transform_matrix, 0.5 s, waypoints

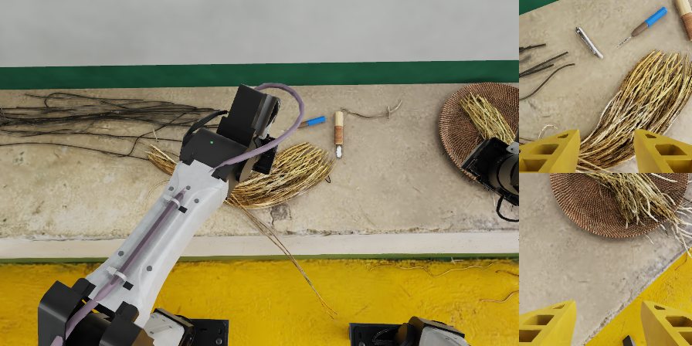R 298 -342 222, 40 -33 -86, -64 -77 0, 43. L 362 77 173, 51 -16 -85, -31 -95 -1, 36. Camera 61 59 787, 37 1 -93, 2 -100 0
right matrix: 0.661 -0.638 0.395 0.298 -0.544 -0.770 -0.333 -0.342 0.517 0.005 -0.856 0.222; gripper: 0.043
left matrix: 0.803 -0.312 0.508 0.362 -0.271 -0.950 -0.155 0.077 0.531 -0.013 -0.847 0.173; gripper: 0.036

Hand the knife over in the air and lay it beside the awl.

right matrix: 0.661 -0.638 0.395 0.298 -0.544 -0.770 -0.333 -0.342 0.517 0.005 -0.856 0.223; gripper: 0.044
left matrix: 0.778 -0.345 0.524 0.357 -0.291 -0.938 -0.186 0.091 0.556 -0.008 -0.831 0.190; gripper: 0.037
